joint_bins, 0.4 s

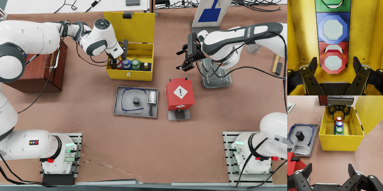R joints -41 31 76 -138 44 170 -102, 455 -149 171, 7 70 -71, 99 -10 0, 88. L joints 4 36 -34 -113 32 138 44, 525 219 60, 0 -1 -100, -100 10 0, 74. Camera -39 5 1038, 32 4 -95, -1 -100 -5

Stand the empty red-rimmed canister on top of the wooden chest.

128 128 128 128 128 128 128 254 128 129 128 129 129 127 126 88
